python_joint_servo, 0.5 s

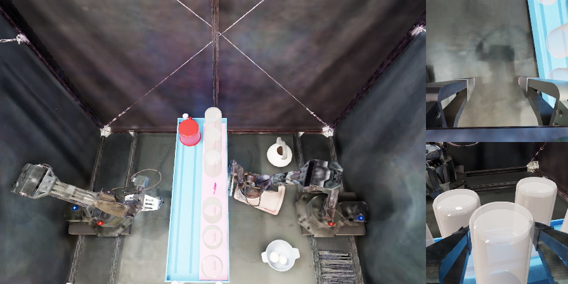R joints -20 19 43 -13 -59 6, 140 22 156, 17 98 -6, 99 -17 1, 55. L joints -13 -31 66 36 50 -117, 44 273 83, 36 -28 -89, -17 -96 23, 62. Camera -208 -7 1213, 43 2 -90, 1 -100 -1
right.servo_j([-0.354, 0.324, 0.746, -0.222, -1.037, 0.102])
right.gripper.move(0.055)
left.servo_j([-0.229, -0.547, 1.153, 0.623, 0.874, -2.042])
left.gripper.move(0.062)

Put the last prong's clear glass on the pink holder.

right.servo_j([-0.355, -0.007, 1.003, -0.162, -0.973, 0.090])
right.gripper.move(0.041)
